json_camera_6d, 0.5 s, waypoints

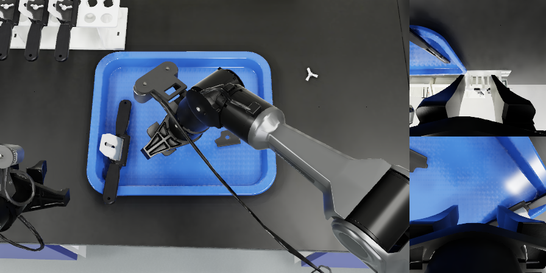R -58 -6 844, -32 21 92, -73 56 -39, 57. L -279 48 760, 9 -43 90, -99 -9 5, 38. Camera 846, 0 -35 -94
{"right": {"position": [-0.058, -0.006, 0.844], "rotation": [0.598, 0.801, 0.026, -0.733, 0.559, -0.387], "gripper": 0.057}, "left": {"position": [-0.279, 0.048, 0.760], "rotation": [-0.064, 0.896, 0.440, -0.994, -0.095, 0.049], "gripper": 0.038}}

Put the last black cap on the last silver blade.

{"right": {"position": [0.014, -0.019, 0.860], "rotation": [0.253, 0.948, -0.192, -0.965, 0.232, -0.126], "gripper": 0.058}, "left": {"position": [-0.279, 0.048, 0.760], "rotation": [-0.063, 0.896, 0.440, -0.994, -0.094, 0.049], "gripper": 0.039}}
